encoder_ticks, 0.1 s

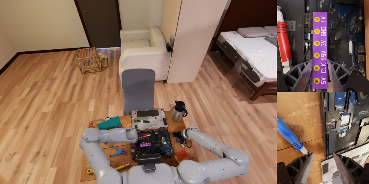R joints -15 -5 -19 -107 -61 -30 10, 366 -289 76, 34 37 -86, 4 91 41, 37. L joints -2 -56 37 -108 -63 39 -14, 316 40 50, 0 -26 -97, -100 -2 0, 29. Camera -90 41 1251, 66 -3 -75, -9 -100 -3
1881,1988,1830,832,1353,1709,2161,37,2030,1415,2464,820,1332,2495,1890,29

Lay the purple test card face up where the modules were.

1872,2007,1815,811,1224,1737,2137,36,2030,1415,2463,820,1332,2496,1890,0
